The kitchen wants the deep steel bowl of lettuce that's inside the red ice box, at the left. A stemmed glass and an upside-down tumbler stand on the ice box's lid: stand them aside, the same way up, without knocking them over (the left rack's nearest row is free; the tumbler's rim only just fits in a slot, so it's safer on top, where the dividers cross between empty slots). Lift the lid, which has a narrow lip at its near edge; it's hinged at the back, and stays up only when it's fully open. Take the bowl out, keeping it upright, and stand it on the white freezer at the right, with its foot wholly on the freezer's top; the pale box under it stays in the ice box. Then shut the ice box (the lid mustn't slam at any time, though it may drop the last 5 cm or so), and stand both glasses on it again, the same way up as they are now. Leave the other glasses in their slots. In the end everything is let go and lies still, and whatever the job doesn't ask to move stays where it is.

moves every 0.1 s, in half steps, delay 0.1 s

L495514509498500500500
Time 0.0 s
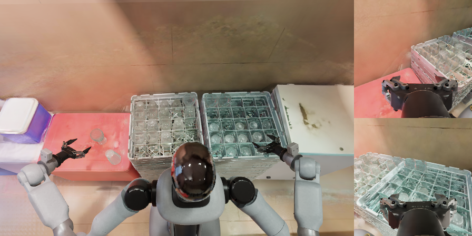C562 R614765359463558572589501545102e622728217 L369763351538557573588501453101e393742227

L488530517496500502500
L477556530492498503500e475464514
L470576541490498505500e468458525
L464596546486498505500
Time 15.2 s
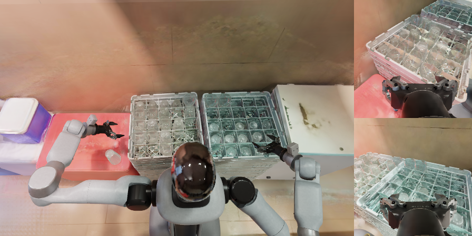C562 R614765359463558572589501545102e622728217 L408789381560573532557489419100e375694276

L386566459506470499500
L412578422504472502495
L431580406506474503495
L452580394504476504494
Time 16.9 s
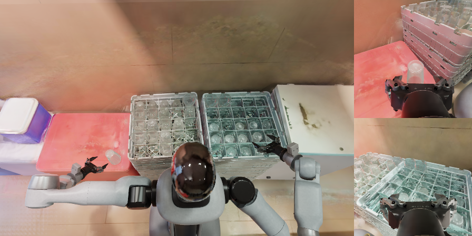C562 R614765359463558572589501545102e622728217 L376825344537568564586500450091e376691273

L516528541
L517534547
L521534546
L518532540
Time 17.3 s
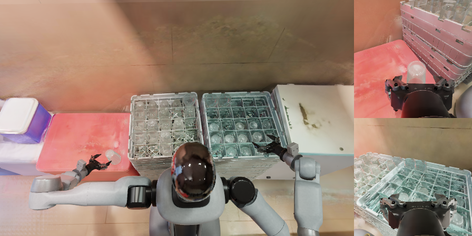C562 R614765359463558572589501545102e622728217 L379831351537568563586500449091e374698273

L515528533
L513522529
L506512520
L501506512
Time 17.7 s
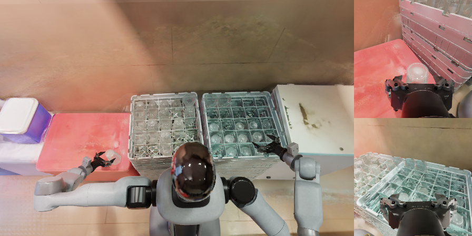C562 R614765359463558572589501545102e622728217 L382837357537568563586500449091e373705272

L499502506502500500460
L498500504502500500460
L498498502500500500460
L500498502500500500460
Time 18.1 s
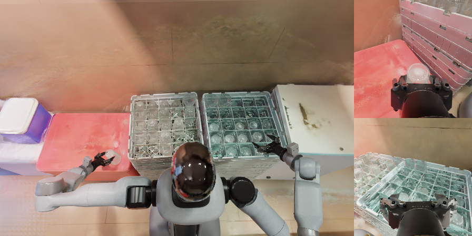C562 R614765359463558572589501545102e622728217 L383838358538567564586500449064e373707272

L500498502500500500460
L500498502500500500460
hold
L500480502
L500460502
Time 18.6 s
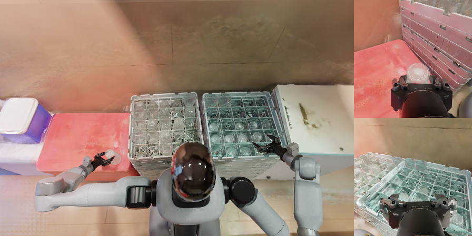C562 R614765359463558572589501545102e622728217 L383837358538567563586499449064e373705272

L499420506
L501394506
L508376521502506500490
L519372530502510500490
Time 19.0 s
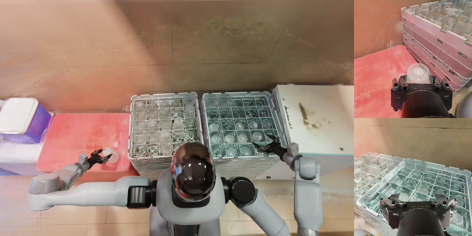C562 R614765359463558572589501545102e622728217 L382821358538568563586499449064e376692272

L521368548504512500490
L521370552502516500490
L523372556502516502490
L519368556504516502490e530442499
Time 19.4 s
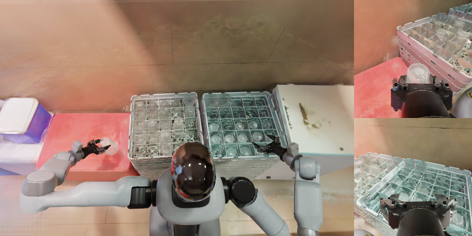C562 R614765359463558572589501545102e622728217 L386796366544568559581498441064e381677270

L531372553504518500490e526450503
L533378551502518502490
L555386549504520502490
L573392545504522502490
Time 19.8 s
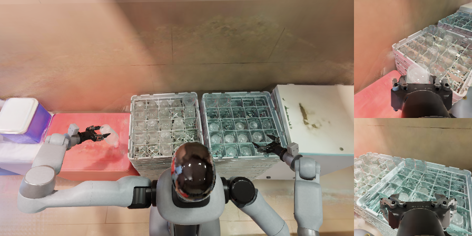C562 R614765359463558572589501545102e622728217 L394772376551568553573499431064e386667270

L602416532502524500490
L617434525502524500490
L632460509500524500490
L637476503502524500490
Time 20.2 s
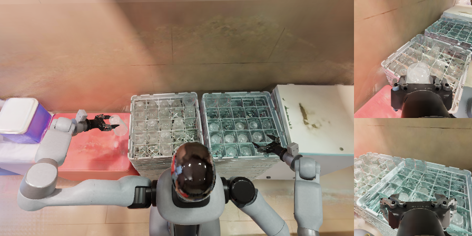C562 R614765359463558572589501545102e622728217 L414756382559567545561500420064e389662272

L640492495500524500490e497502510
L640500491500522500490e493510515
L642500490502522498490
L642504488500522498490
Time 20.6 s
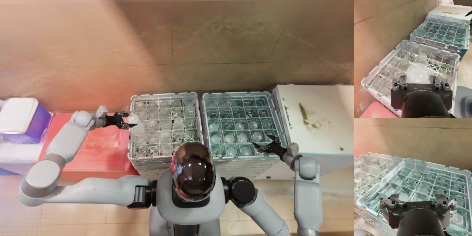C562 R614765359463558572589501545102e622728217 L441755381565568535548500412064e390662275

L640502489500522498490
L640500489502522500490
L640502489502522500490e506504566
L639502487500522498490e511504575
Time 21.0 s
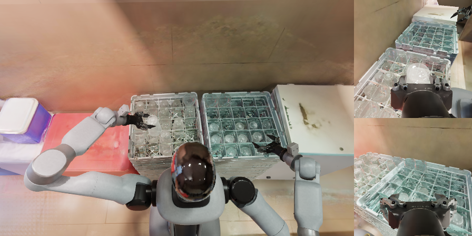C562 R614765359463558572589501545102e622728217 L469757379569568526535500406064e392661286

L640500489500522498490
L638502489500522500490
L633518485502520500490e543494596
L627536482502518500490e544508598
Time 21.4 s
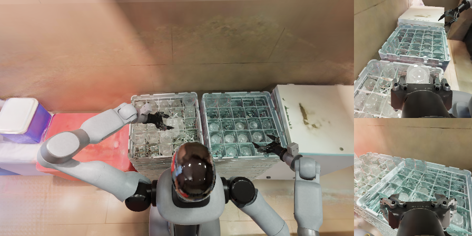C562 R614765359463558572589501545102e622728217 L496758378572568515521500402064e398659303

L596564473500512498490
L566582472500508498490
L536572474
L526546479
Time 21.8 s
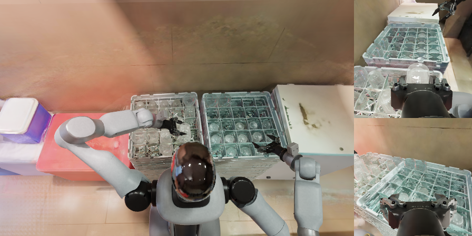C562 R614765359463558572589501545102e622728217 L512772373573568510514500401064e405663320

L515518492
L509504493e494510505
L506496499e494508501
L504496502
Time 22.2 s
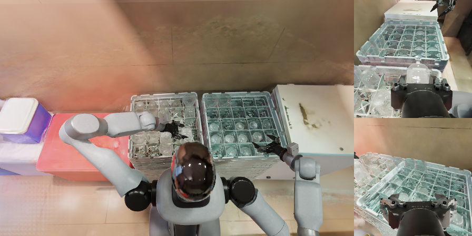C562 R614765359463558572589501545102e622728217 L514777372573568510513500401064e406665324

L504496502
L504496502
L504496502
L504496502
L504496500
L504498500
hold
